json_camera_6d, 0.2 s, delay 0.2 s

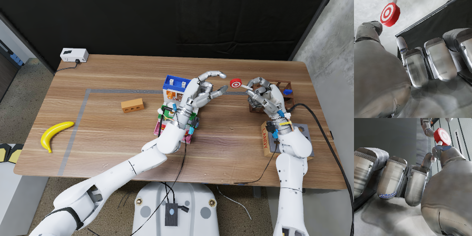R 240 -99 630, -97 -14 -21, -2 87 -49, 3, tips -55 -158 224, -55 -168 225, -28 -145 132, -7 -147 129, 13 -153 122. L 154 -114 610, 97 -11 -24, 2 -87 49, 31, tips -67 147 218, -69 189 219, -33 152 123, -12 153 120, 8 159 113. Camera 848, 0 -46 -89
{"right": {"position": [0.240, -0.099, 0.630], "rotation": [-0.258, 0.468, 0.845, -0.021, 0.872, -0.489], "gripper": 0.003, "thumb": [-0.055, -0.158, 0.224], "index": [-0.055, -0.168, 0.225], "middle": [-0.028, -0.145, 0.132], "ring": [-0.007, -0.147, 0.129], "little": [0.013, -0.153, 0.122]}, "left": {"position": [0.154, -0.114, 0.610], "rotation": [0.260, 0.475, 0.841, 0.018, -0.873, 0.488], "gripper": 0.031, "thumb": [-0.067, 0.147, 0.218], "index": [-0.069, 0.189, 0.219], "middle": [-0.033, 0.152, 0.123], "ring": [-0.012, 0.153, 0.120], "little": [0.008, 0.159, 0.113]}}

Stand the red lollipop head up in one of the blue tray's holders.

{"right": {"position": [0.242, -0.101, 0.629], "rotation": [-0.260, 0.466, 0.846, -0.026, 0.872, -0.488], "gripper": 0.000, "thumb": [-0.055, -0.157, 0.225], "index": [-0.055, -0.168, 0.225], "middle": [-0.028, -0.145, 0.132], "ring": [-0.007, -0.147, 0.129], "little": [0.013, -0.153, 0.122]}, "left": {"position": [0.168, -0.114, 0.610], "rotation": [0.307, 0.456, 0.835, 0.026, -0.881, 0.472], "gripper": 0.030, "thumb": [-0.067, 0.147, 0.218], "index": [-0.069, 0.189, 0.219], "middle": [-0.033, 0.152, 0.123], "ring": [-0.012, 0.153, 0.120], "little": [0.008, 0.159, 0.113]}}
